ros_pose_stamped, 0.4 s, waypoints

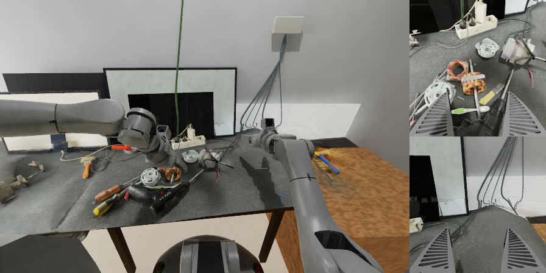R 520 -237 141, 91 -1 -40, -1 -100 -1, 119. L 303 165 102, 54 -7 -84, -12 -99 0, 119. Base. Camera -242 22 563, 87 0 -49, 1 -100 1
right_pose: {position: {x: 0.5196, y: -0.2366, z: 0.1411}, orientation: {x: 0.838, y: -0.007, z: 0.546, w: 0.001}}
right_gripper: {position: 0.1187}
left_pose: {position: {x: 0.3033, y: 0.1653, z: 0.1023}, orientation: {x: 0.958, y: -0.057, z: 0.282, w: 0.018}}
left_gripper: {position: 0.1189}
base: {forward: 0.0000, left: 0.0000, turn_left: 0.000}

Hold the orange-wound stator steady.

right_pose: {position: {x: 0.5197, y: -0.2366, z: 0.1411}, orientation: {x: 0.838, y: -0.007, z: 0.546, w: 0.001}}
right_gripper: {position: 0.1185}
left_pose: {position: {x: 0.3035, y: 0.1654, z: 0.1022}, orientation: {x: 0.958, y: -0.057, z: 0.282, w: 0.018}}
base: {forward: 0.0196, left: 0.0021, turn_left: 0.000}
